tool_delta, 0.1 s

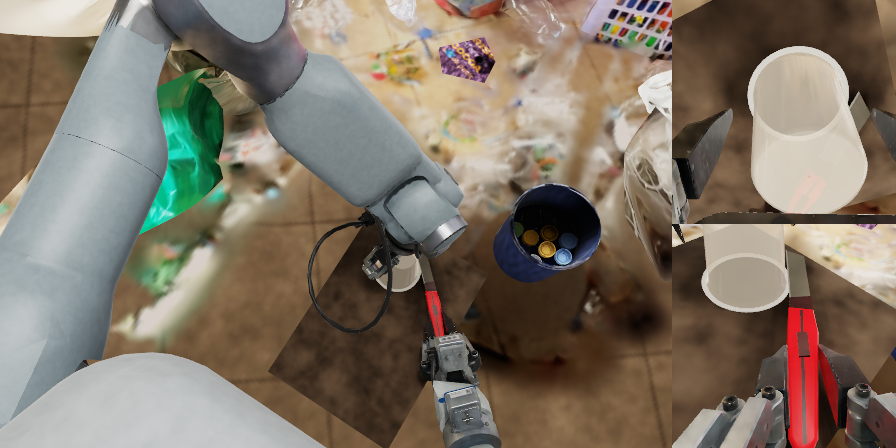R 166 1024 154, -8 56 83, 97 -15 19, 21. L 102 999 245, 0 100 1, 82 -1 58, 89. Camera 1187, 0 96 29, 100 0 0

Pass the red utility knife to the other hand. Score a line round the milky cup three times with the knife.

R499500501500500500479 L496497500501499448501
